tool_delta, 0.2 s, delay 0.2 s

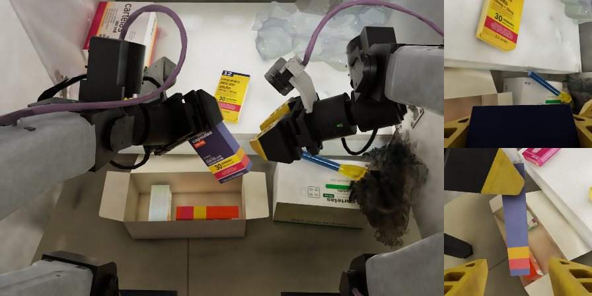R 59 443 331, -83 54 14, 38 36 85, 48. L -41 455 363, 57 64 51, 75 -66 -2, 62. Camera 711, -1 82 57, 100 1 0

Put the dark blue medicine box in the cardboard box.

R505497502503502498499 L493501498498498498497
